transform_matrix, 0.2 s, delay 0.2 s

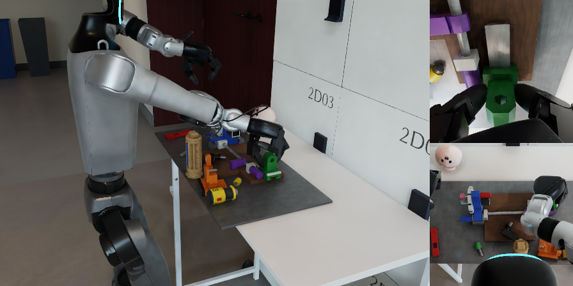R 384 -111 52, 2 -23 -97, 100 0 2, 27, tips -15 67 127, -16 103 125, -50 44 59. L 322 214 199, 16 -5 -99, 95 -25 16, 35, tips 10 61 124, 12 104 130, 46 41 54. Camera -90 -920 514, 34 85 -40, 93 -37 1
right matrix: 0.006 1.000 0.018 0.384 0.972 -0.002 -0.234 -0.111 -0.234 0.019 -0.972 0.052; gripper: 0.027; thumb: -0.015 0.067 0.127; index: -0.016 0.103 0.125; middle: -0.050 0.044 0.059
left matrix: 0.252 0.955 0.158 0.322 0.968 -0.247 -0.047 0.214 -0.006 0.165 -0.986 0.199; gripper: 0.035; thumb: 0.010 0.061 0.124; index: 0.012 0.104 0.130; middle: 0.046 0.041 0.054

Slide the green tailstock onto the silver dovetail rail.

right matrix: -0.071 0.997 0.027 0.383 0.976 0.075 -0.203 -0.104 -0.205 0.012 -0.979 0.051; gripper: 0.000; thumb: -0.015 0.068 0.127; index: -0.016 0.104 0.125; middle: -0.050 0.044 0.058
left matrix: 0.250 0.955 0.159 0.322 0.968 -0.246 -0.047 0.214 -0.006 0.165 -0.986 0.199; gripper: 0.040
